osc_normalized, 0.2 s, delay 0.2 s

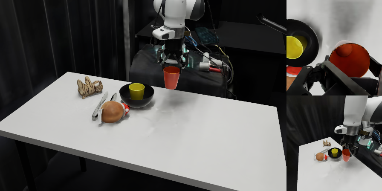R 458 112 196, 0 0 -100, -4 100 0, 77. Camera 1596 388 756, -81 -29 -51, -35 94 1

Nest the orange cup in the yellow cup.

[0.019, -0.183, -0.005, 0.000, 0.000, 0.000, 0.14]
